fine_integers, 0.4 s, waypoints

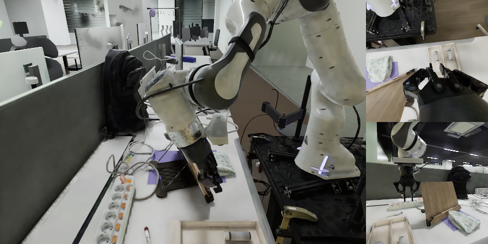R 413 262 180, -48 -1 -88, 12 99 -8, 31. Camera 488 801 604, 4 -92 -40, -100 -5 0
41313,26243,18004,-1786,-26369,637,3088

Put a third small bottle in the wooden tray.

44565,12990,28671,-5094,-26297,930,3069
